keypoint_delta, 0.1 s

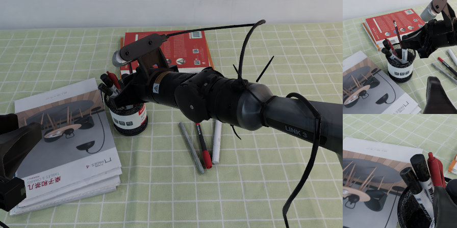R -101 410 410, -60 50 62, 75 9 66, 17. L -174 251 181, 37 42 83, 91 0 -40, 26. Camera 558, -2 78 62, 100 3 0

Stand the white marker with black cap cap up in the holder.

R499506500491502490509504506 L500500500504500498496500502
